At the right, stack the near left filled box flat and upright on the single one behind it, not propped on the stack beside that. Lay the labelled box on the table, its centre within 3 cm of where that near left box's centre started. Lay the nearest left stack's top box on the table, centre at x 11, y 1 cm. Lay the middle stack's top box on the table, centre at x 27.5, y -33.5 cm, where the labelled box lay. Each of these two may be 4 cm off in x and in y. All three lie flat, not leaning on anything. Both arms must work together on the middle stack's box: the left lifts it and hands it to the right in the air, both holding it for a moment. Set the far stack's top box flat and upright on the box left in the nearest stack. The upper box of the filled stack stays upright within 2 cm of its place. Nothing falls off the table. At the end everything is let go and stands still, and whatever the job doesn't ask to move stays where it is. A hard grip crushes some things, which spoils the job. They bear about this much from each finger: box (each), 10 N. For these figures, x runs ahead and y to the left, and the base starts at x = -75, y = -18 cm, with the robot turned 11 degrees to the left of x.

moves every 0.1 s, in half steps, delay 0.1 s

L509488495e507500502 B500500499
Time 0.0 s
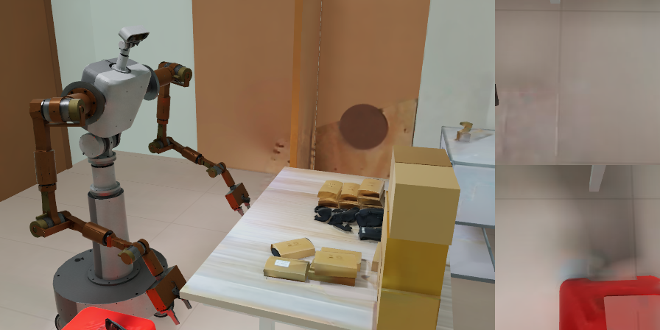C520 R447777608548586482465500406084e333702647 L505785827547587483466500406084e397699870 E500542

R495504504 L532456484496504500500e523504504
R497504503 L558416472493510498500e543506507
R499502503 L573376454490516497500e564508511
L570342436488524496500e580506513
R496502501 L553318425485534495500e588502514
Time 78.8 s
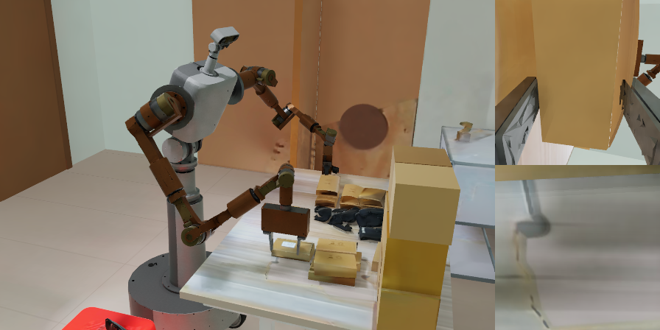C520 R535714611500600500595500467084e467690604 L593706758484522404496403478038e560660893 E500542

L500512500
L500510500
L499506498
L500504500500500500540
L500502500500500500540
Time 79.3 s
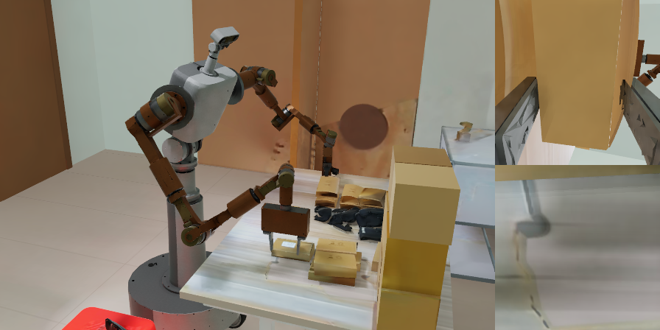C520 R535714611500600500595500467084e467690604 L593708758484522404496402478058e559662892 E500542

L500502500500500500526
L500502500500500500506
hold
hold
hold
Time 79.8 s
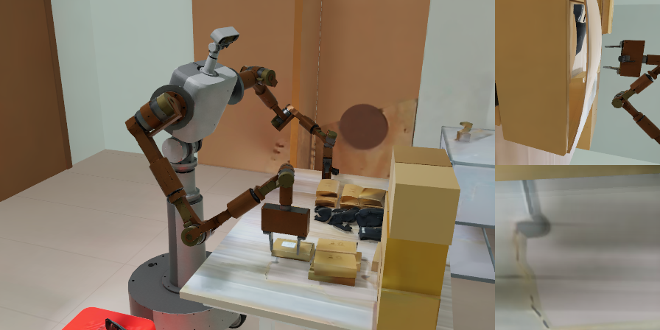C520 R535714611500600500595500467084e467690604 L593708758484522404496402478083e560661892 E500542

hold
L500508500510500497500
L498516501520500495500
L502512514513500496500
L505502524
L503502525
L501502521
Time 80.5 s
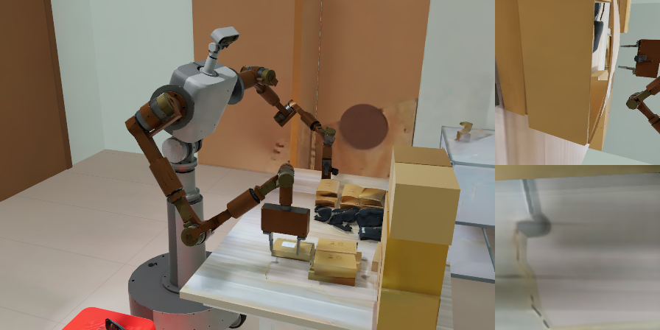C520 R535714611500600500595500467084e467690604 L593711761484531406493405470083e563656895 E500542

L502502519
L502502514
L502492514
L502482517
L501484515
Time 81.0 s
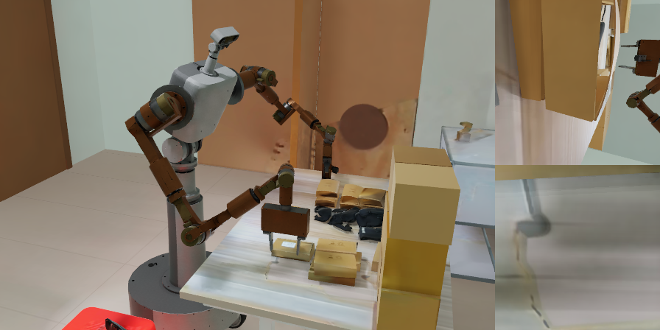C520 R535714611500600500595500467084e467690604 L594709766485531406494405470083e561653897 E500542

L501482511
L501476506
L501474506
L500486504
hold
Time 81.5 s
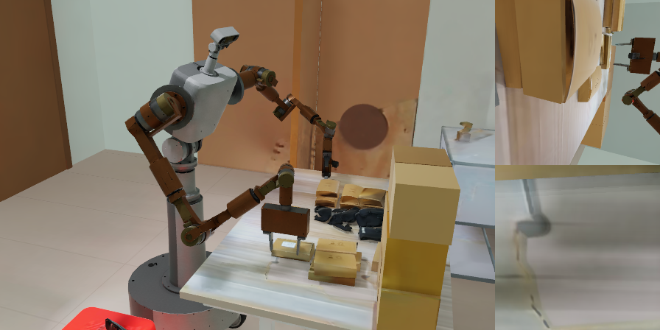C520 R535714611500600500595500467084e467690604 L594703768484531406493405470083e562649900 E500542

hold
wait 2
L497490493497506499500e504506494
L490462476497518495500e519514480
L488434457499530489500e538518464
L488422452505540482500e555520449
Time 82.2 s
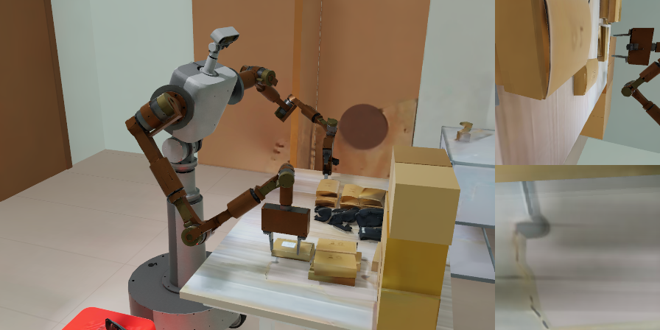C520 R535714612500600500595500468084e467690605 L593698765477531408489405471083e565650897 E500542

L499422461514542478500e565518438
L518426473522536472500e572512432
L537438489529526468500e568504434
L553446495529512468500e562498439
L555456498525502473500e548494453
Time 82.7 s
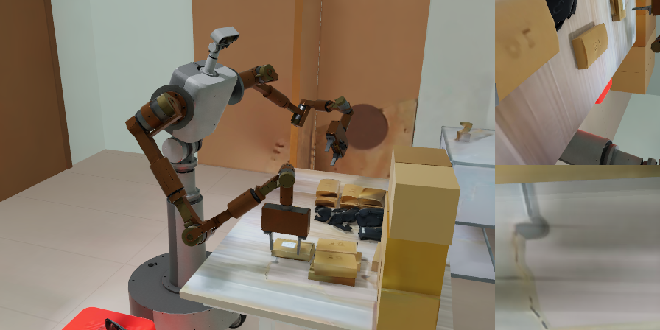C520 R535714612500600500595500468084e467690605 L598679759461558429456420458083e581653882 E500542

L538472502514500482500e528494471
L515486499504500494500e510498489
L504498498
hold
hold
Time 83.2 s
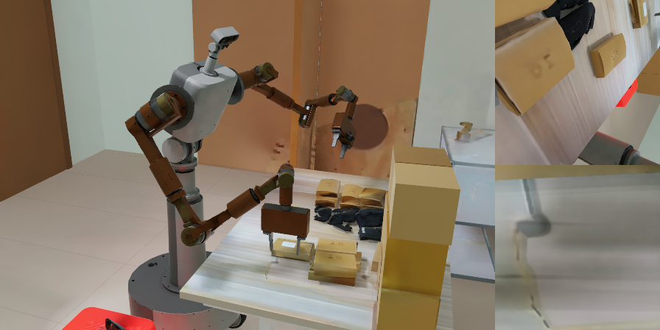C520 R535714611500600500595500467084e467690604 L603674758466565432451426454083e587654873 E500542

hold
L504508494502500499500e502506490
L509528473508496503500e510524462
L516552446516492506500e518544422
L518570418521490508500e524556384
L516574395528490507500e527556352
L508570377533490504500e526546326
